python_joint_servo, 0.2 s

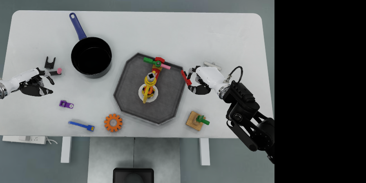R joints 45 -54 39 100 -65 16 -29, 437 -194 121, -5 73 -68, 99 10 4, 22, tips -54 116 196, -56 175 187, -64 128 153, -84 130 144, -104 131 134. L joints -59 74 -28 -88 34 -40 19, 389 287 192, -10 -88 -47, 94 7 -33, 27, tips 38 127 192, 44 182 195, 56 131 159, 76 135 150, 96 137 141. Camera 181 -6 993, 24 0 -97, 2 -100 0
right.servo_j([0.792, -0.940, 0.685, 1.739, -1.128, 0.272, -0.510])
right.gripper.move(0.022)
right.move_thumb(-0.054, 0.116, 0.196)
right.move_index(-0.056, 0.175, 0.187)
right.move_middle(-0.064, 0.128, 0.153)
right.move_ring(-0.084, 0.130, 0.144)
right.move_little(-0.104, 0.131, 0.134)
left.servo_j([-1.036, 1.291, -0.484, -1.544, 0.601, -0.697, 0.324])
left.gripper.move(0.027)
left.move_thumb(0.038, 0.127, 0.192)
left.move_index(0.044, 0.182, 0.195)
left.move_middle(0.056, 0.131, 0.159)
left.move_ring(0.076, 0.135, 0.150)
left.move_little(0.096, 0.137, 0.141)

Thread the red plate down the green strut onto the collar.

right.servo_j([0.935, -0.982, 0.694, 1.825, -1.036, 0.368, -0.565])
right.gripper.move(0.000)
left.servo_j([-1.110, 1.259, -0.485, -1.618, 0.259, -0.591, 0.626])
left.gripper.move(0.036)
